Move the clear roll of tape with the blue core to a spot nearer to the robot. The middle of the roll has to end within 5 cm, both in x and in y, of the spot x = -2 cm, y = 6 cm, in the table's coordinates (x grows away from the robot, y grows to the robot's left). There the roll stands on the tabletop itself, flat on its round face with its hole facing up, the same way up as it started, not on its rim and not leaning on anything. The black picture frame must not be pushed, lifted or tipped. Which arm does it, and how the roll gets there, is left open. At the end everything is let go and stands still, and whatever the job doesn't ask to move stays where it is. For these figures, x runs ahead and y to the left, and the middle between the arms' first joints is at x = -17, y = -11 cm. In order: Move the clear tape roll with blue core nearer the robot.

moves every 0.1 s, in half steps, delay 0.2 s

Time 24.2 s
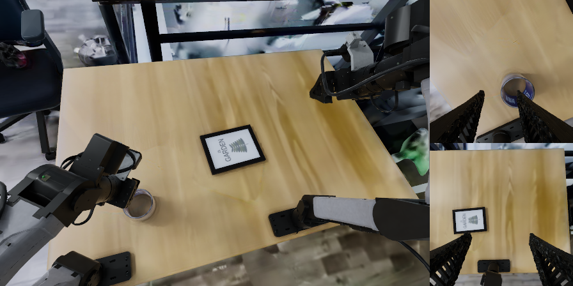C562 R581594343490588546598500520094 L453641290504596529595506468055

L496488486
L498486490
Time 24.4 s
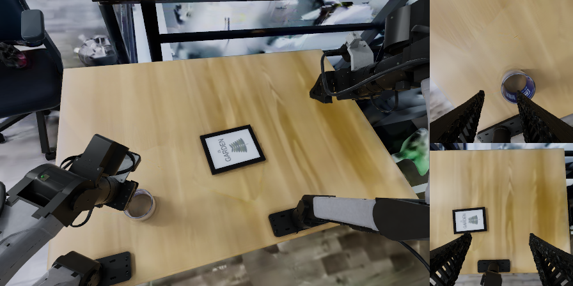C562 R581594343490588546598500520094 L452642288502597525595506468055

L498486493
L500488497
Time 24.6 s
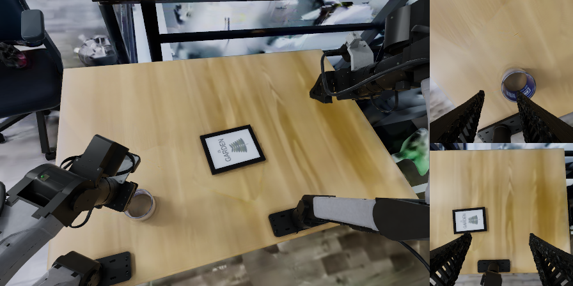C562 R581594343490588546598500520094 L451642287502597524595506468055

L501494498
hold
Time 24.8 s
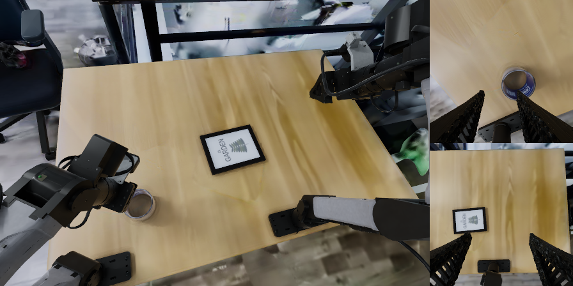C562 R581594343490588546598500520094 L451641286502597524595506468055

hold
hold
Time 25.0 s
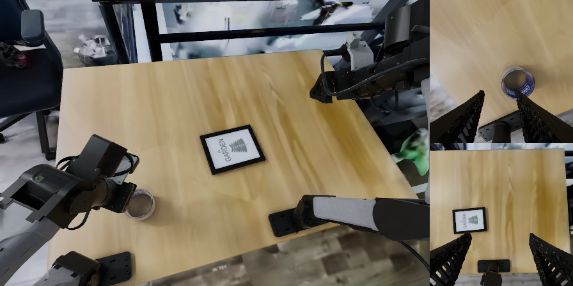C562 R581594343490588546598500520094 L451640286502597524595506468055

hold
hold
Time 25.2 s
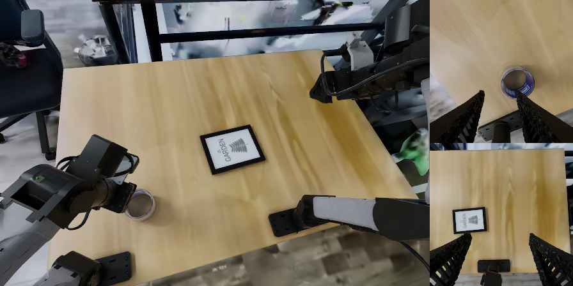C562 R581594343490588546598500520094 L451640286502597524595506468055

hold
hold
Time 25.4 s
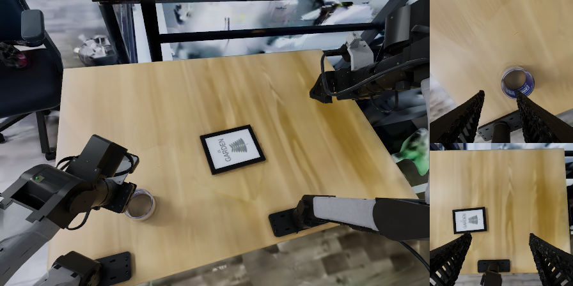C562 R581594343490588546598500520094 L451640286502597524595506469055

hold
hold
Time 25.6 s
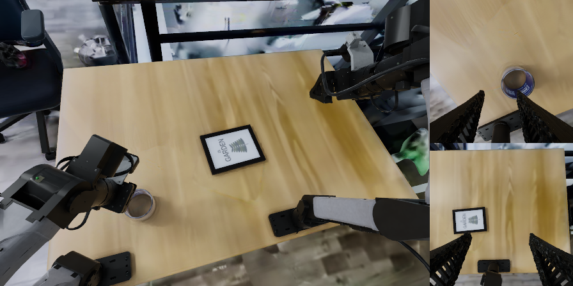C562 R581594343490588546598500520094 L451640286502597524595506469055

hold
hold
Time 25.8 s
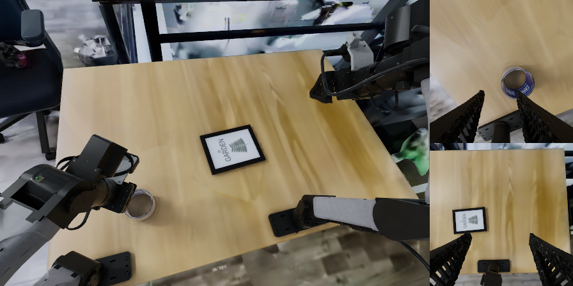C562 R581594343490588546598500520094 L451640286502597524595506469055

hold
hold
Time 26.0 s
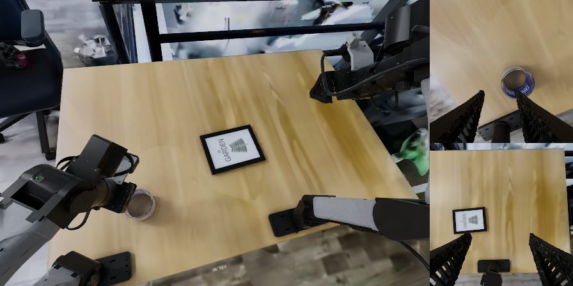C562 R581594343490588546598500520094 L451640286502597524595506469055

hold
hold
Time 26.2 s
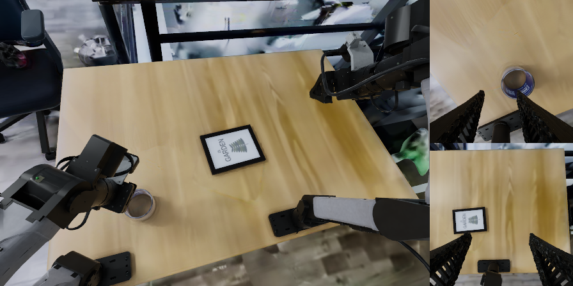C562 R581594343490588546598500520094 L451640286502597524595506469055

done
